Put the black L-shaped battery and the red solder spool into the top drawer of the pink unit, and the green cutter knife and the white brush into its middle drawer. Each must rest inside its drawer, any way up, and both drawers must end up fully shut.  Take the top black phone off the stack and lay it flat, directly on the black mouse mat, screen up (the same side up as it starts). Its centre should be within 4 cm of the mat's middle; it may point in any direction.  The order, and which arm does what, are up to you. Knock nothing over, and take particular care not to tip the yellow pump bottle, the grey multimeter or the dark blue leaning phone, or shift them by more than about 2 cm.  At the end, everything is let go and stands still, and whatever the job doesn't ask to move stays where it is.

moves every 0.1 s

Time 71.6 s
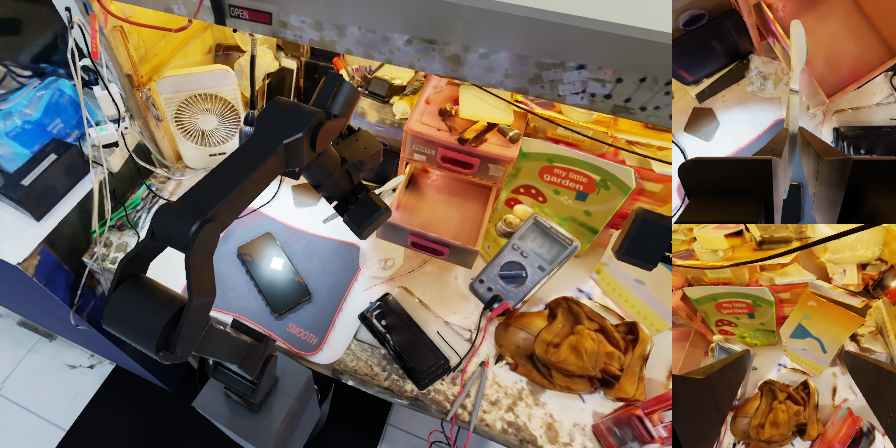C553 R606611321538563568588499452086 L509641364537590522554499416006

L525500508500510501500
L527500507500511501500
L529500508499512500500
L531501508499513501500
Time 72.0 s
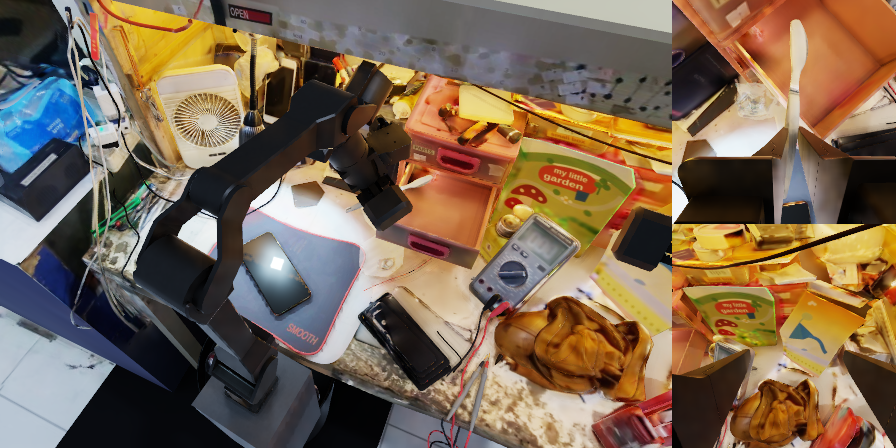C553 R606611321538563568588499452086 L519642368539591515540499408006

L532501508500513501500
L530501504500510501500
L528500499499507502500
L526499491499503503500
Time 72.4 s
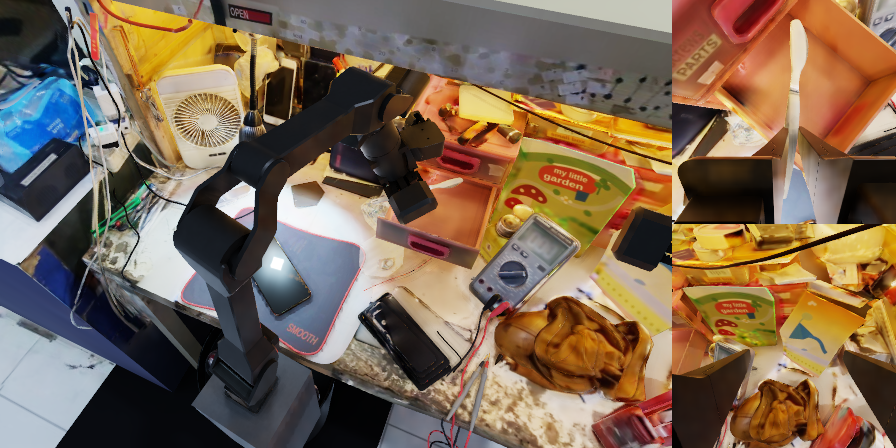C553 R606611321538563568588499452086 L531642369538592510528499404006

L524499485500499503500
L519502485500497502500
L516504487500496502500
L509511496500497500500
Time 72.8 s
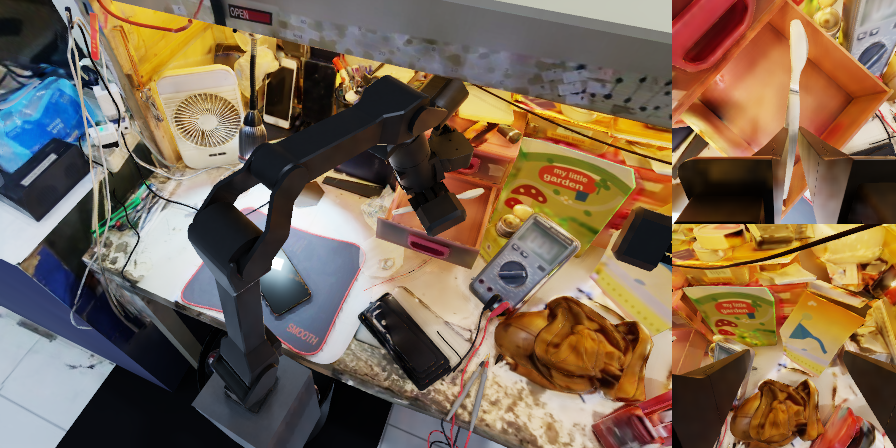C553 R606611321538563568588499452086 L539643363535593511531499405006

L504517503500498498500
L501520507501499496500
L500522506501500497500
L500519506501500497500
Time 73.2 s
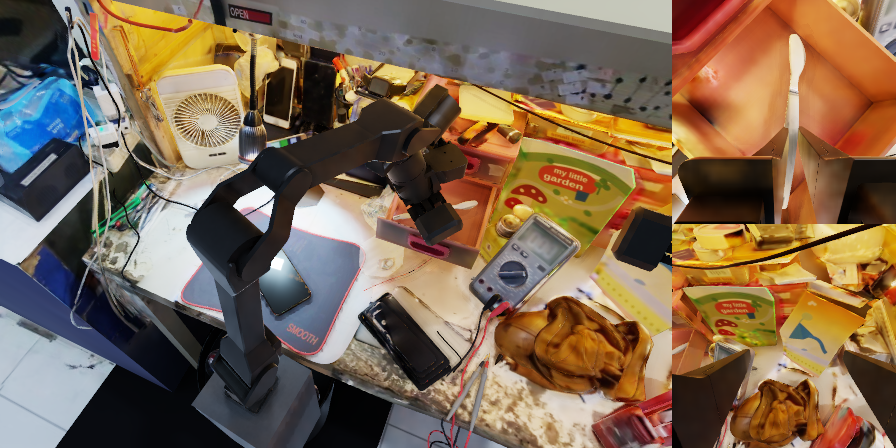C553 R606611321538563568588499452086 L539651366539591512533499406006

L501515506
L501508504
L500504501
L499502500
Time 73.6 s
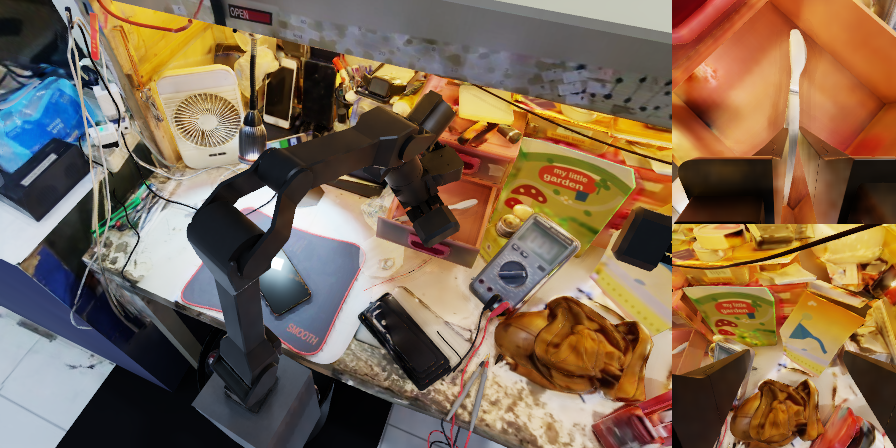C553 R606611321538563568588499452086 L540654367540591513533499406006

L499502499
hold
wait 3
L500501499500500500520
L500500500500500499520
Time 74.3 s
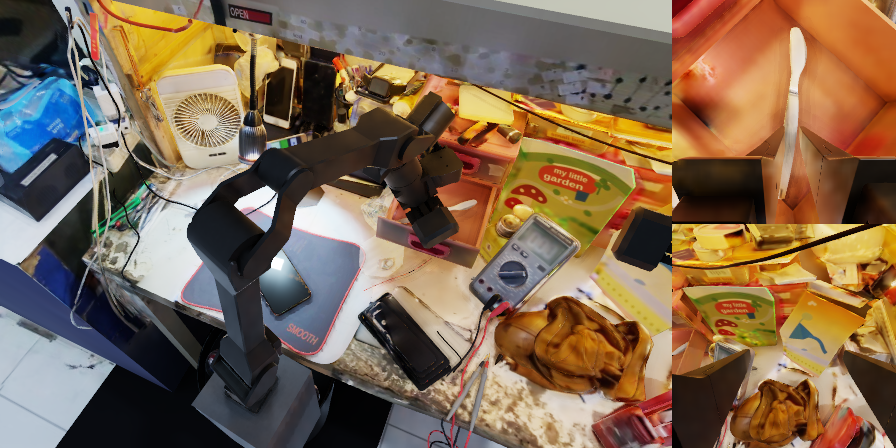C553 R606611321538563568588499452086 L539655367540591513533499406021

L500500500500500499513
L501498501
hold
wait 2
L497489497501497497500
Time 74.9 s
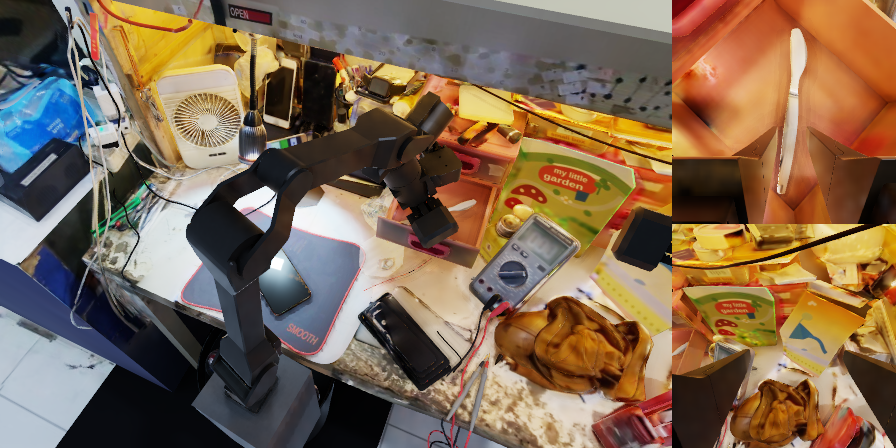C553 R606611321538563568588499452086 L539654367541590513533499406026

L494479494502494493500
L487472491504489491500
L482470490505487490500
L474480492504483492514
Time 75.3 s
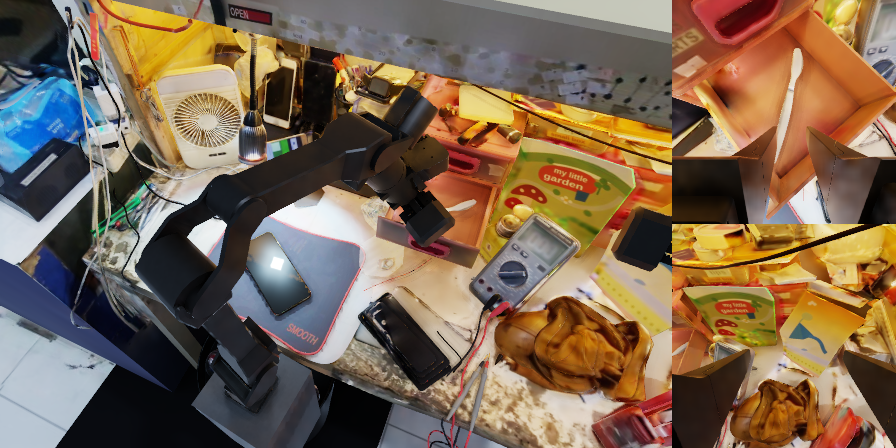C553 R606611321538563568588499452086 L534643363548584525547500412029

L468490496503479495514
L466498497502479497506
L467500497502480497500
L468501497502482497500
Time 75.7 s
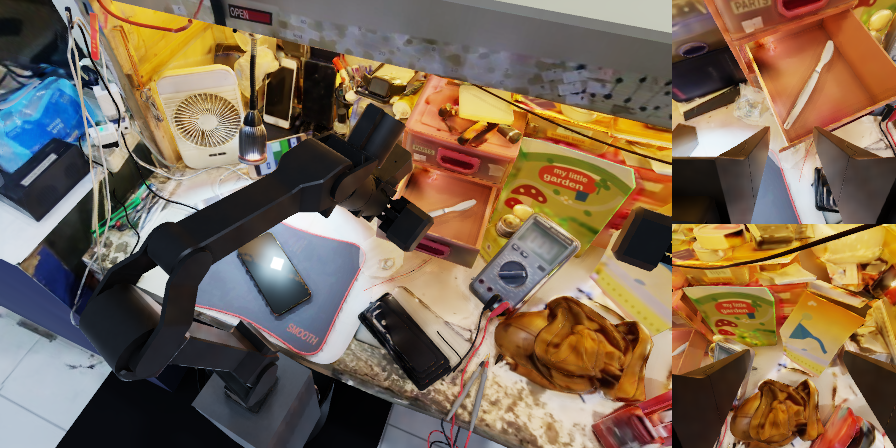C553 R606611321538563568588499452086 L520642361543580541569500428039

L469500497502482498500
L467500497502480498500
L465500497502479498500
L456502498503476498500
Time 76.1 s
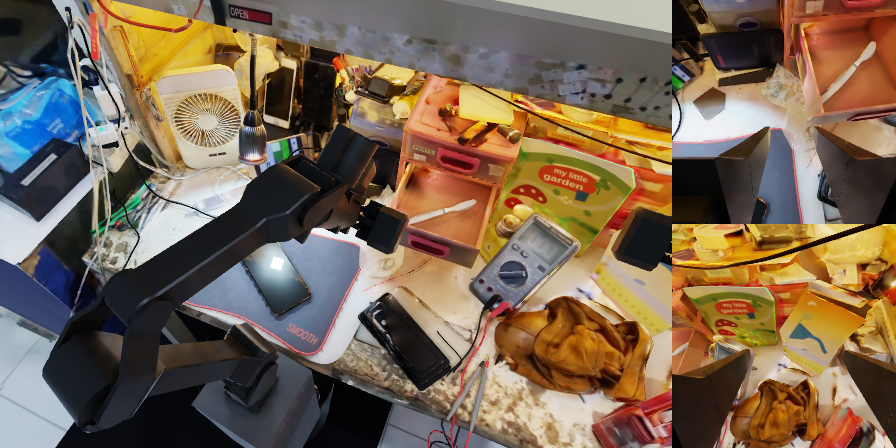C553 R606611321538563568588499452086 L507641359532578554587499450039

L449502499503472498500
L443505502503471499500
L441505504503472499500
L441508507503474500500
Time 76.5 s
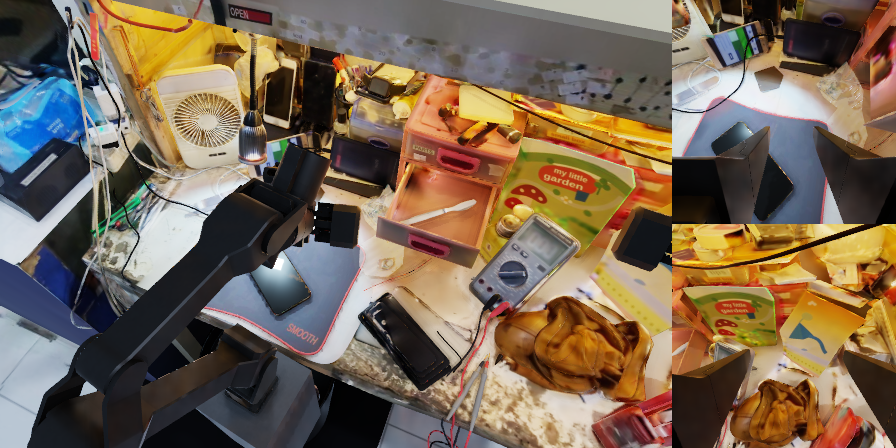C553 R606611321538563568588499452086 L484643360509575566599499487039

L441510510502476500500
L443511513501479500500
L445512516500482500500
L445513516500482500500
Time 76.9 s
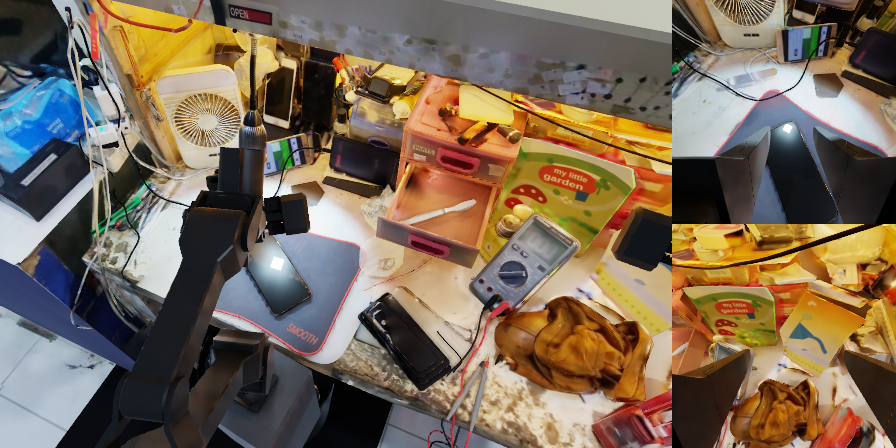C553 R606611321538563568588499452086 L461648365489574567599499517039

L445513516500482500500
L447512516500483500500
L448512516500483500500
L451511515500484500500
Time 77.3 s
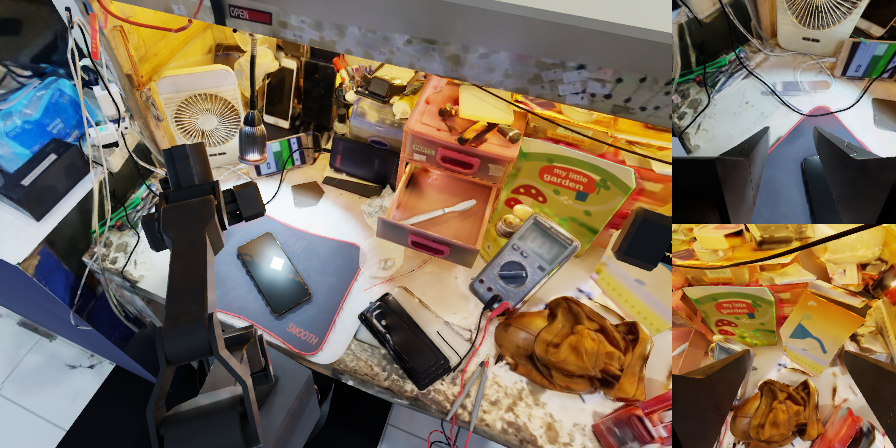C553 R606611321538563568588499452086 L439653370473574562592499540039

L454511514500485500500
L453511515500485500500
L449511517501484501500
L447512521501484501500
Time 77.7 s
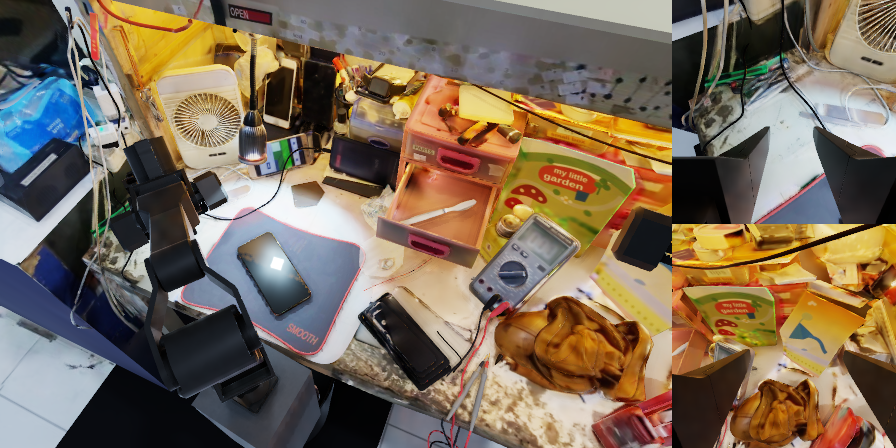C553 R606611321538563568588499452086 L419658376461574555581500559039

L446513523500484501500
L450512527500485500500
L453512530501487500500
L461509529501490501500
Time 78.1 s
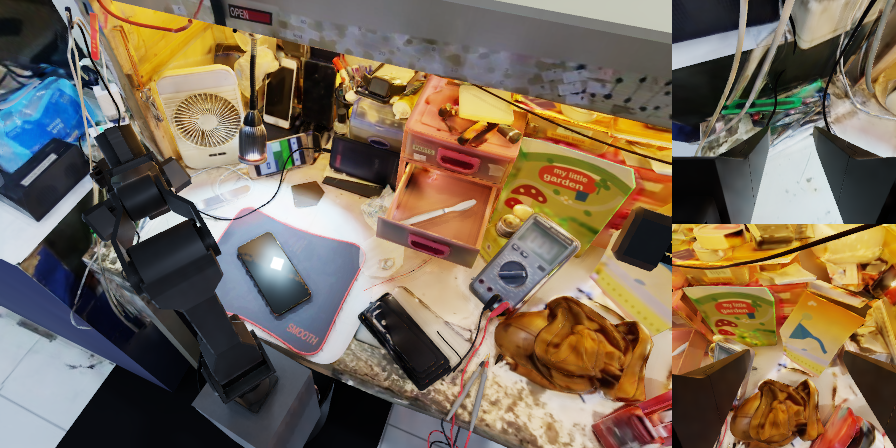C553 R606611321538563568588499452086 L400663386450573546568500573039

L468508525500492501500
L477506518500494500500
L484504513501496500500
L492502506
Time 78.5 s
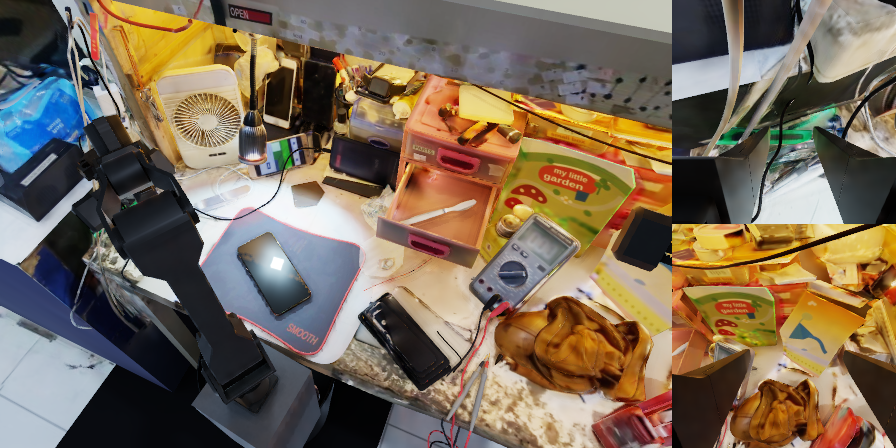C553 R606611321538563568588499452086 L391665393447573543563500578039

L498501502
hold
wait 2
L500497502500499500500
L501493504500498501500
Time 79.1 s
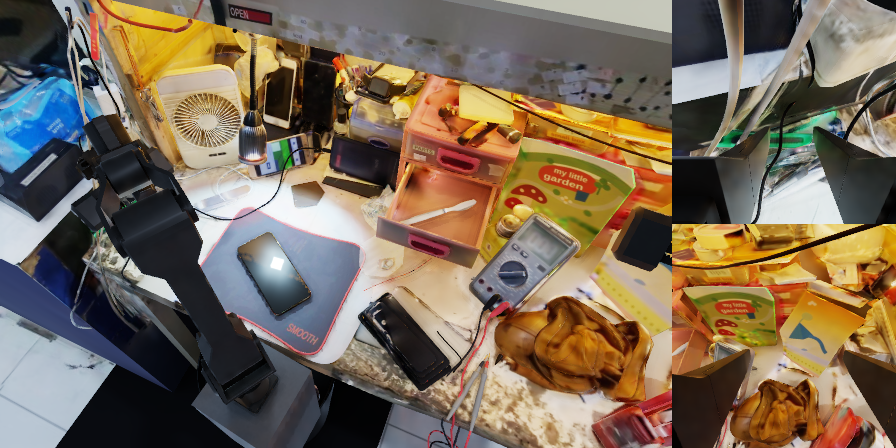C553 R606611321538563568588499452086 L391665393446573542562500579039

L501495506500498501494
L499498506500498501494
L498501505500498500488
L497502504500497500488
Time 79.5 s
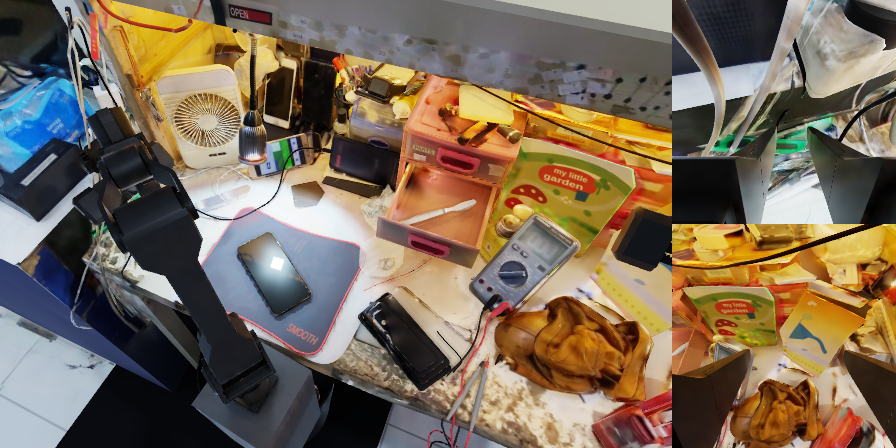C553 R606611321538563568588499452086 L390664395444572541559500581021

L497508503500497501488
L497511503500497501491
L497514501500499500490
L498515501500500500496
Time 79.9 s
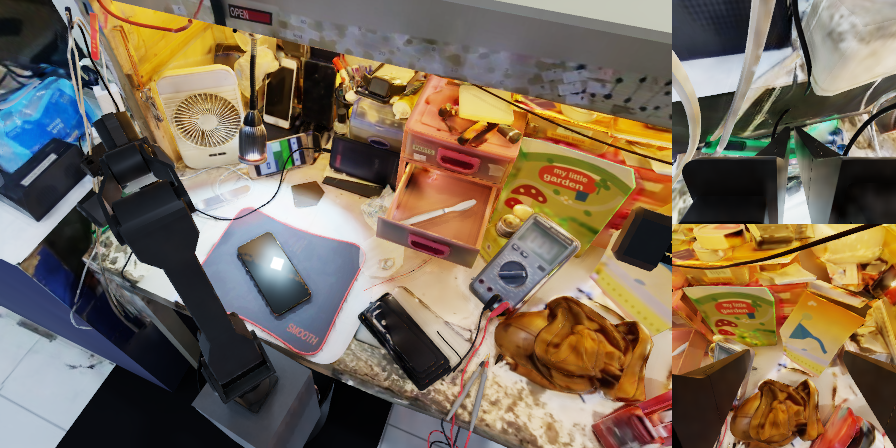C553 R606611321538563568588499452086 L389668396442572539557500582002

L498514501
L498512500
L499506500
L500502500
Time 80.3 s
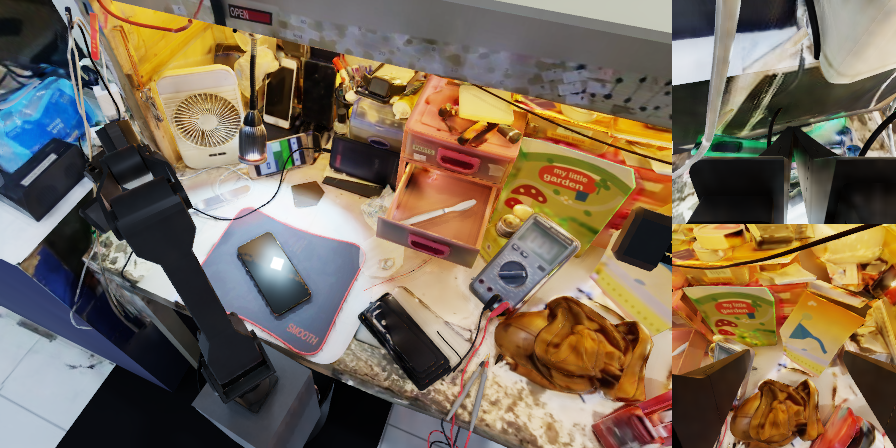C553 R606611321538563568588499452086 L388672396442572539557501582000

L500501500500500500504
hold
L500502500
L501503500
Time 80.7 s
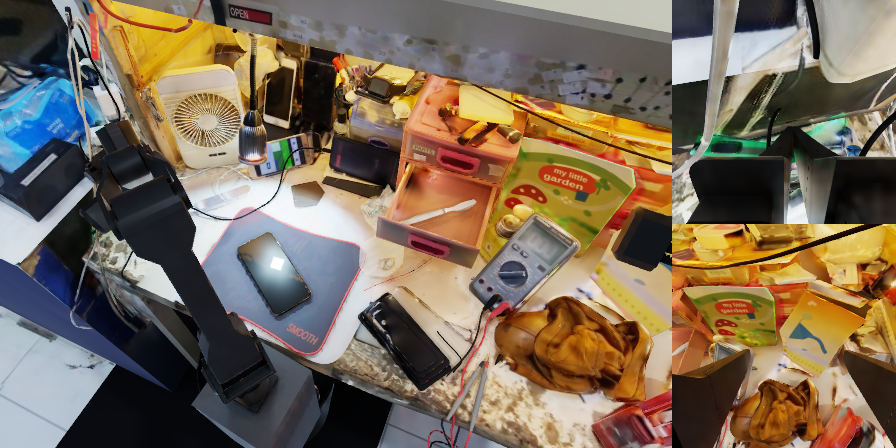C553 R606611321538563568588499452086 L388672396442571539557500582000

L501504500
L500504500
L500504500
L500504500
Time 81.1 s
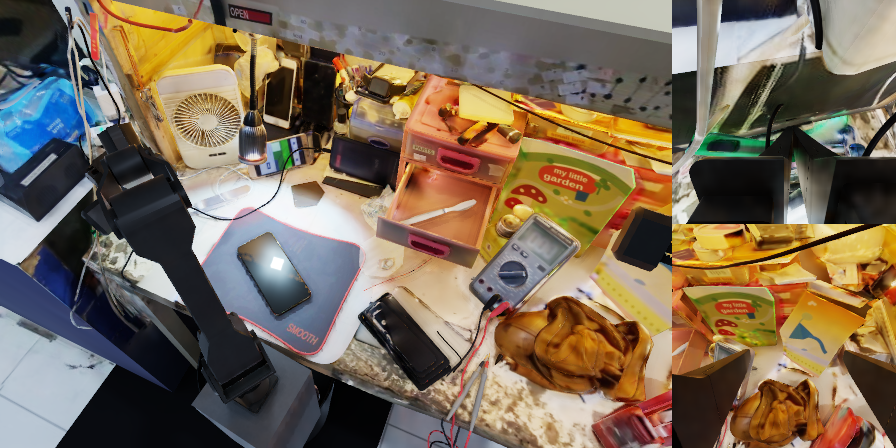C553 R606611321538563568588499452086 L388674396442571539557500582000

L501504500
L501505500
L500504500
L501503499
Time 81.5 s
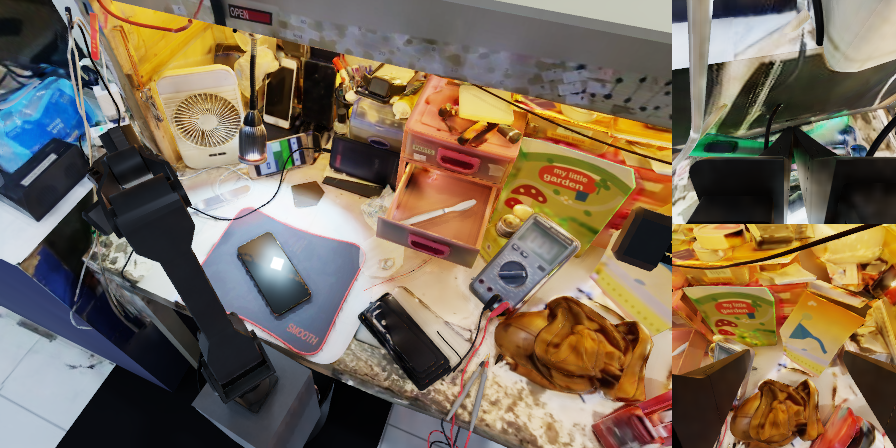C553 R606611321538563568588499452086 L388674397442571540557500582000

L500500500
hold
hold
hold
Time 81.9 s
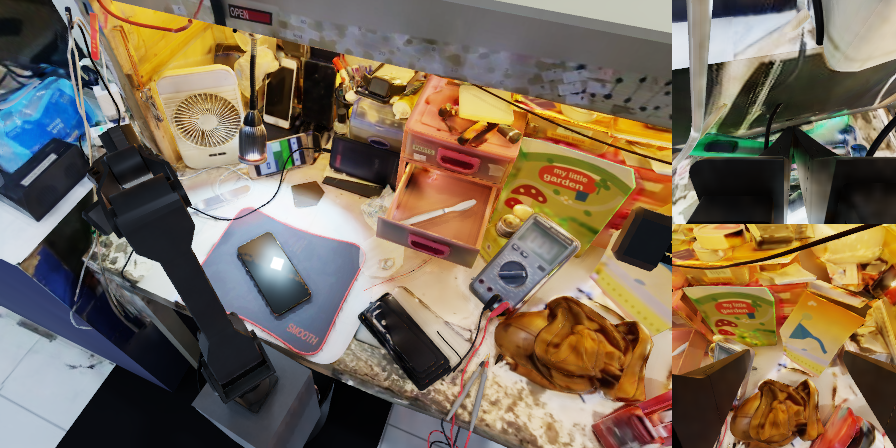C553 R606611321538563568588499452086 L388674397442571539557501582000

hold
L505501497
L509501494
L513502492
L514501492
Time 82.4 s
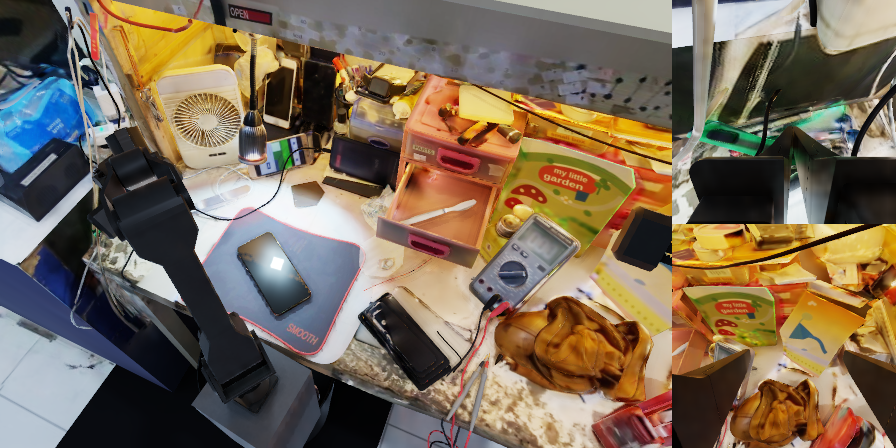C553 R606611321538563568588499452086 L392674395442571540557501582000

L510493494
L506486496
L508484499497505500500
L511486500494510501500
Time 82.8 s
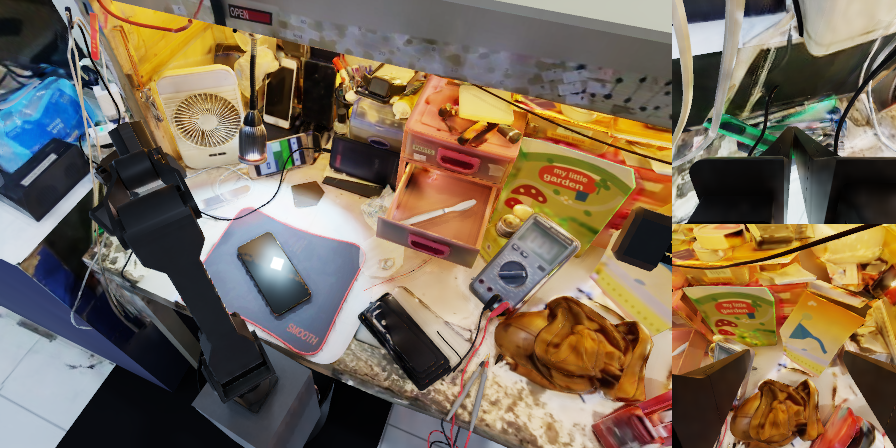C553 R606611321538563568588499452086 L395670393444573540560503580000

L520488501490517502540
L525488501487521503540
L529488501485524503540
L530489501485525503540
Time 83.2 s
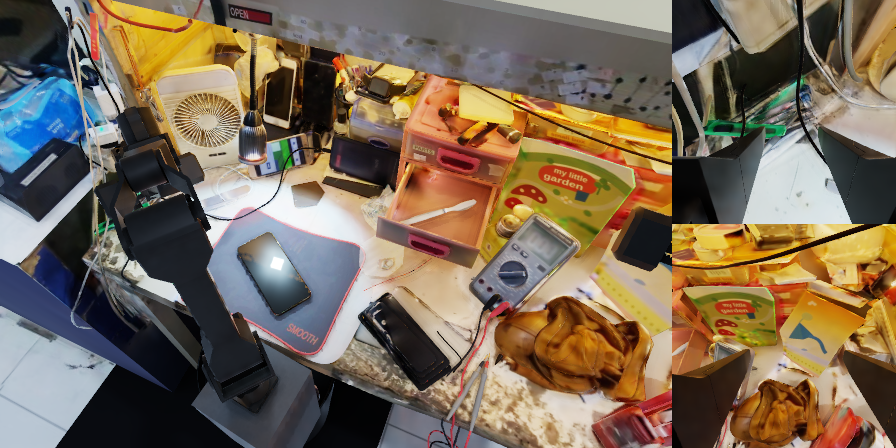C553 R606611321538563568588499452086 L406665394454579541580517557055

L526490500486526503531
L521491499486526503518
L510495497487526503500
L503498496488527503500
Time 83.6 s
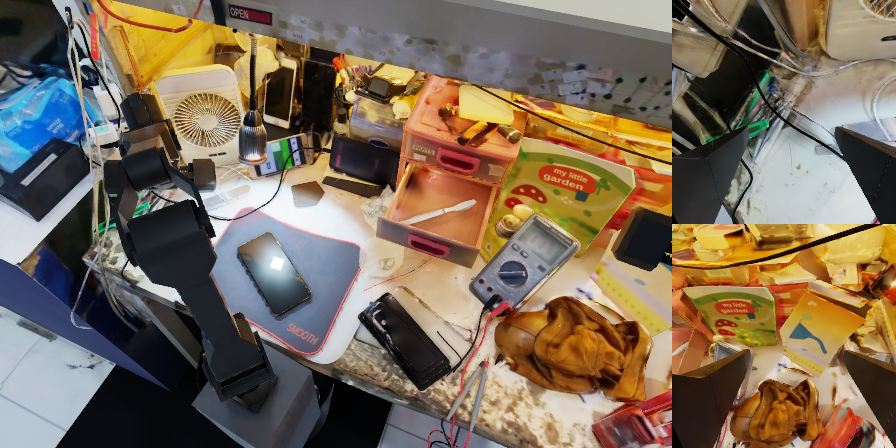C553 R606611321538563568588499452086 L412662394466585541594528520079

L494502493488528503500
L490504493488528502500
L488506493489528502500
L488505493490528503500
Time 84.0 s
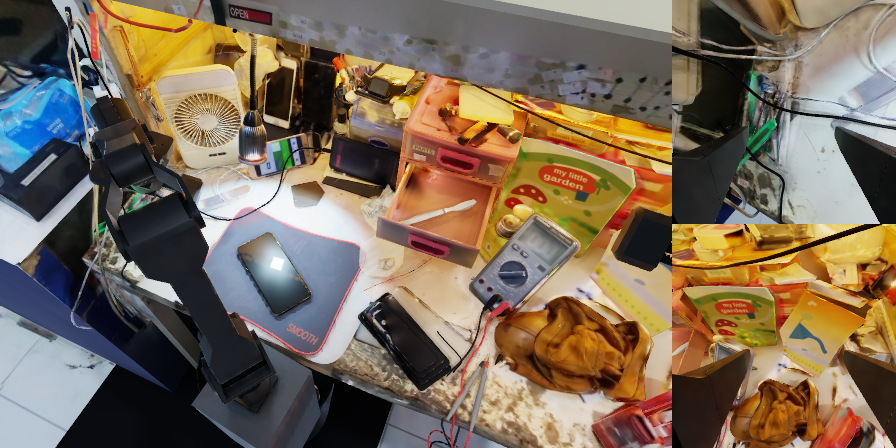C553 R606611321538563568588499452086 L409664391479590538593530479079

L488505492490528503500
L487504492490528503500
L488505492491527503500
L489505492492526503500
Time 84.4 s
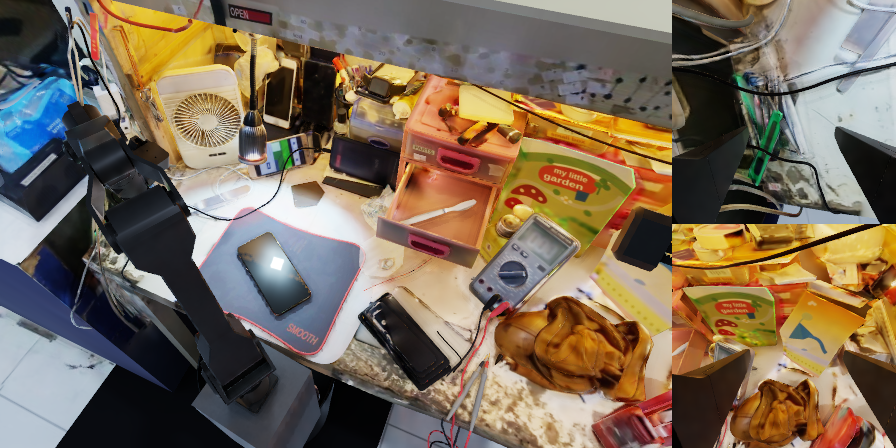C553 R606611321538563568588499452086 L404666387489594532576528442079

L490504494493523502500
L491503495494519502500
L494502497496514502500
L496502497497510501500
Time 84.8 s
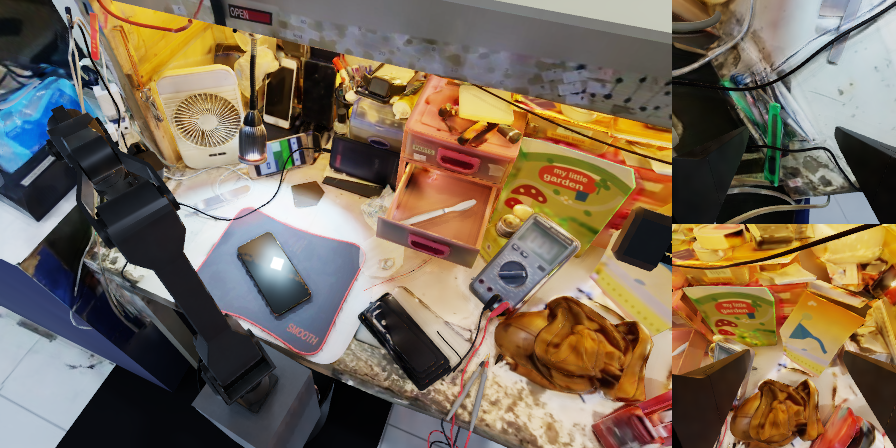C553 R606611321538563568588499452086 L401667385494596527559525423079

L498501498498504500500
hold
hold
hold
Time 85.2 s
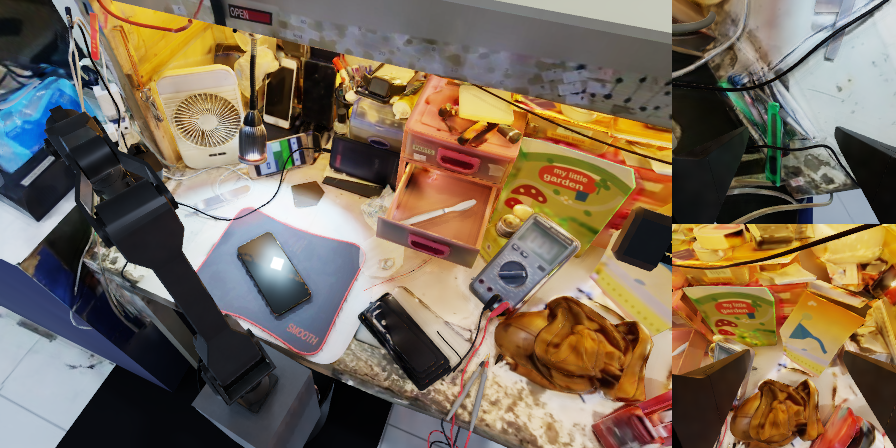C553 R606611321538563568588499452086 L400667385495596526557524422079

hold
L498507501500499500494
L497512503499498500494
L498516503
L499515502500498500500
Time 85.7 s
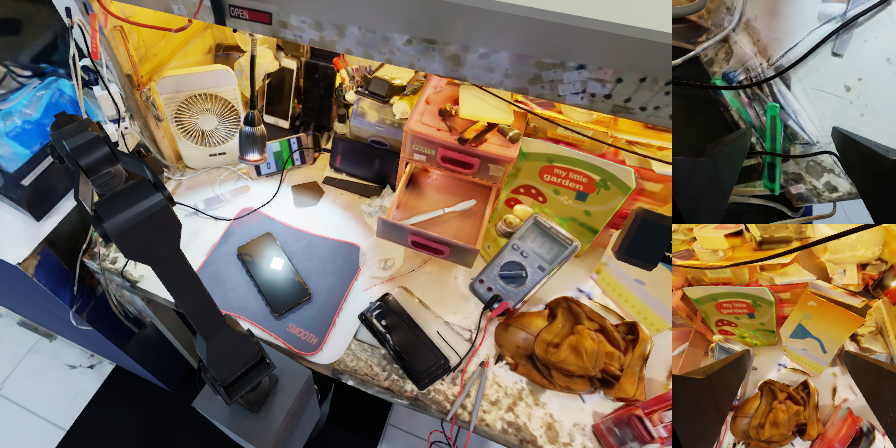C553 R606611321538563568588499452086 L399672386494597525559524423073

L499514501
L500513500
L501508500
L501503499
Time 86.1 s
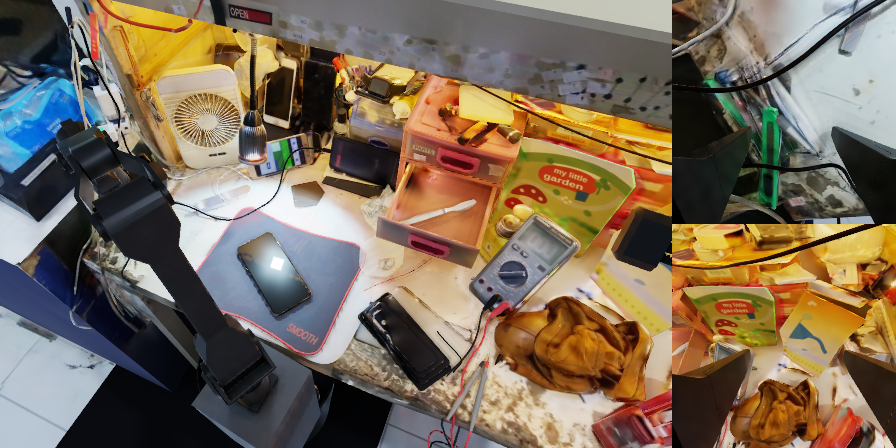C553 R606611321538563568588499452086 L399675387494596526559524423073

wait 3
L501503500
L501504500499501499500
L501506499
L500505500
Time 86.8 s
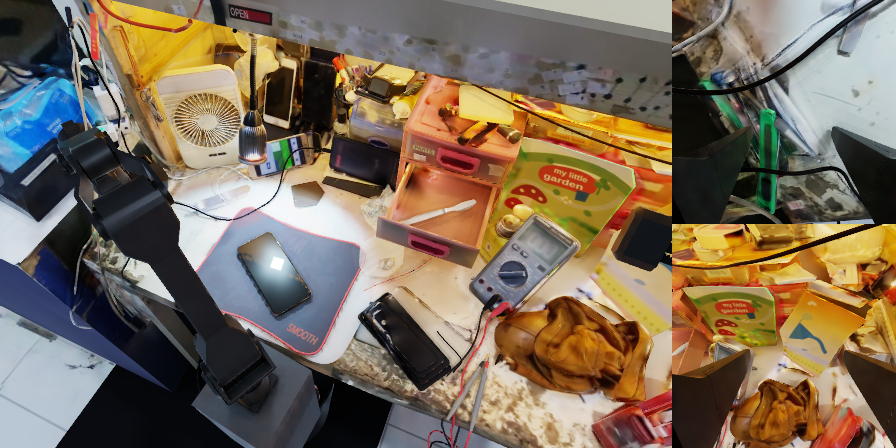C553 R606611321538563568588499452086 L400676387495597525559523423073

L500506499
L500500500
L500500500
L500500500
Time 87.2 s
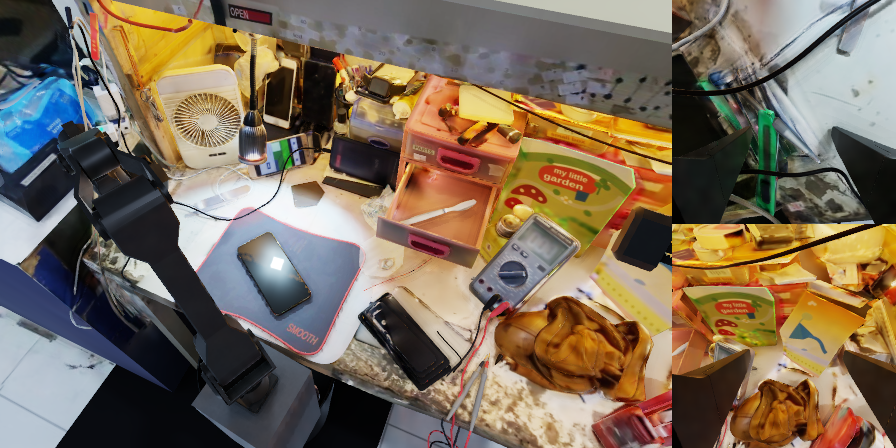C553 R606611321538563568588499452086 L400677386495597525559523422073

L501500499
L501499499
L502499498
hold
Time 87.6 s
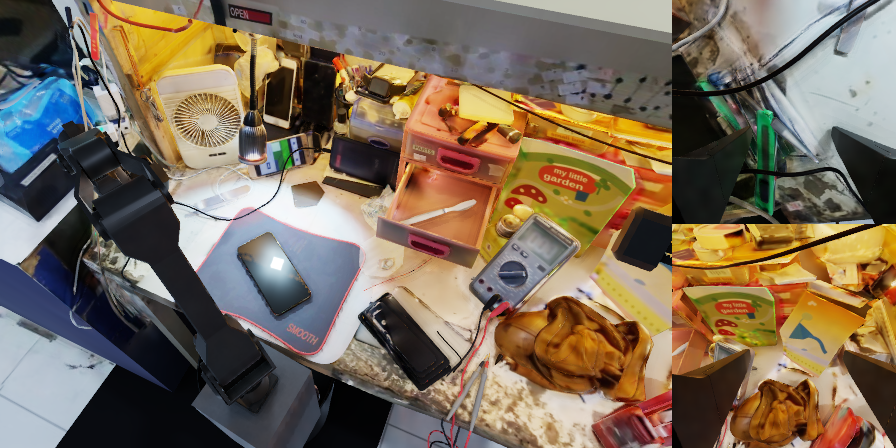C553 R606611321538563568588499452086 L400676386495597525559523422073

hold
hold
hold
L500500501501500501491
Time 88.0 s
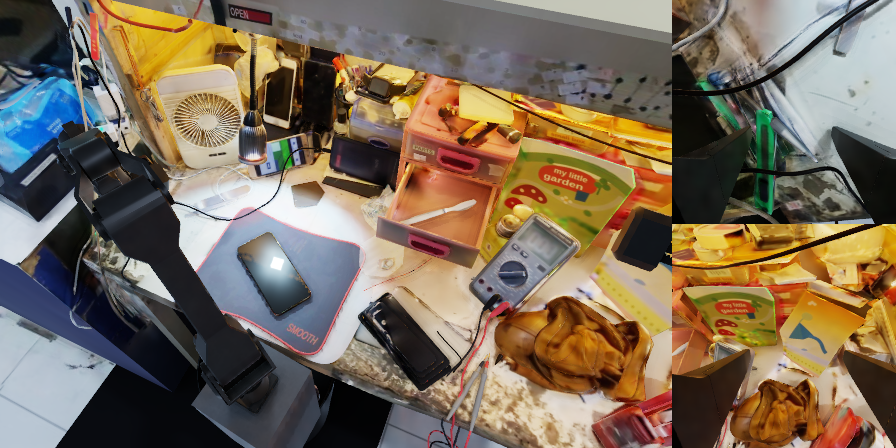C553 R606611321538563568588499452086 L400676386495597525559523422069

L500500500501499501491
L500499500501499501482
L501500500500500500482
L500500500500500500490
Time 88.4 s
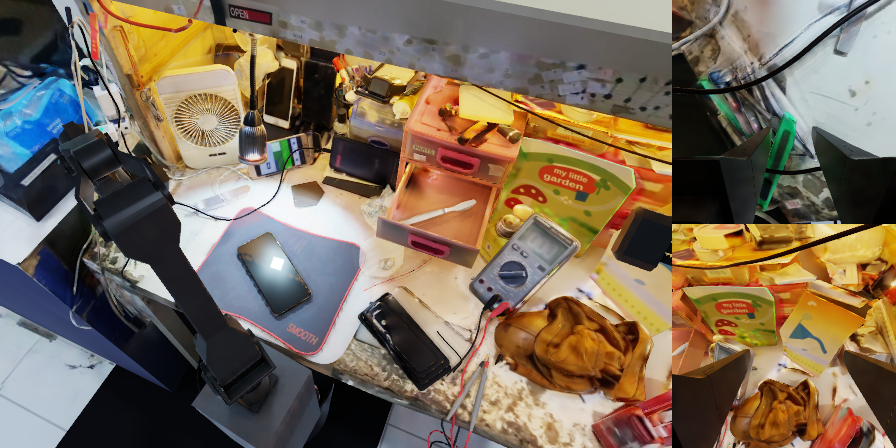C553 R606611321538563568588499452086 L400676386494597525559524423041

L500499501500500500507
hold
hold
hold
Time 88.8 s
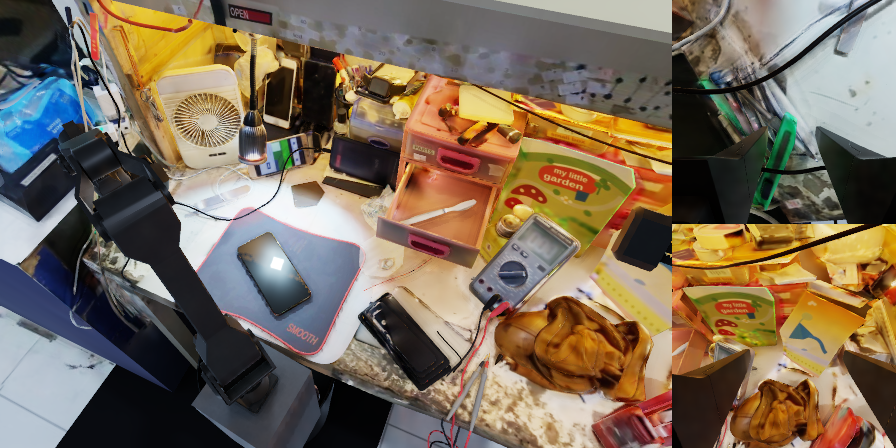C553 R606611321538563568588499452086 L400676386494597525559524423043

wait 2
L500498500500500500491
L500495500500500500491
L499496500501500500482
L499498500501500500482
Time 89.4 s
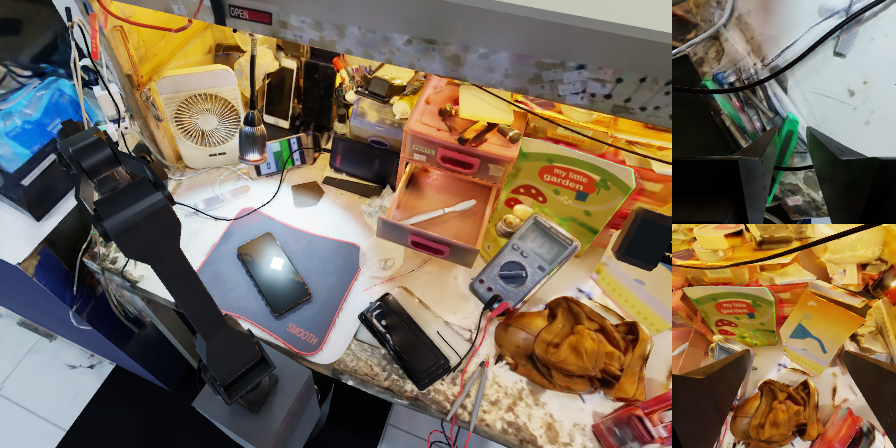C553 R606611321538563568588499452086 L400675386494596526559524423019

L500500500500500500483
L501500500499500500490
L501500500500500500494
L500501499500500500491
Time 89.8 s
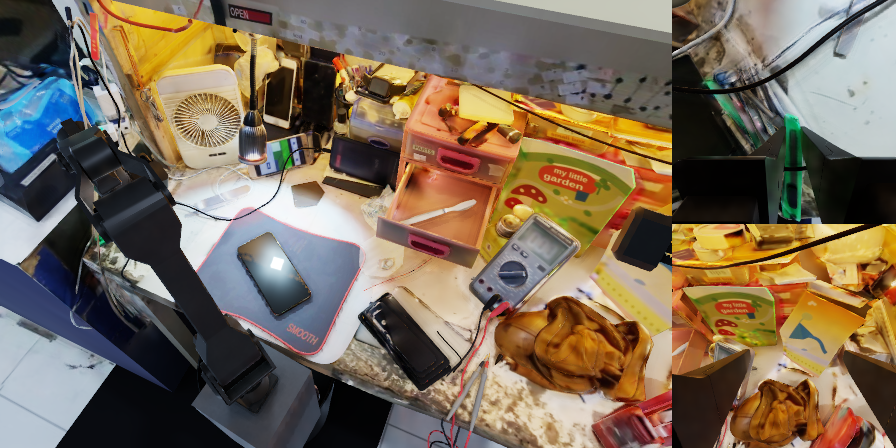C553 R606611321538563568588499452086 L400675386494596526559524423010

L500500500500500500495
L500500500500500500495
L500500500500500500495
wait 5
L502500499499506500490
L505501497499511500490
